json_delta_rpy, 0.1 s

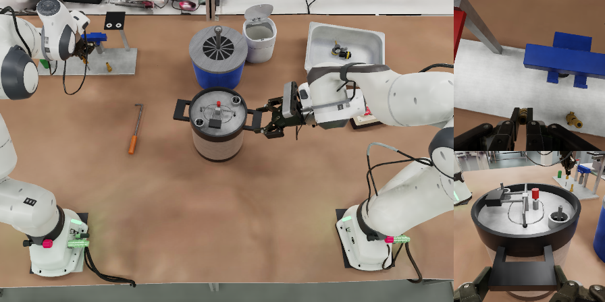R 321 -153 190, 14 84 -53, 99 -16 0, 77. L 675 515 99, 27 6 -96, 18 -98 -1, 13. Camera -288 -23 1250, 42 -2 -91, -2 -100 2

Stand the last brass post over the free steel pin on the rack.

{"right": {"grip": 0.43}, "left": {"position": {"x": -0.3, "y": 0.1, "z": -0.5}, "grip": 0.00}}
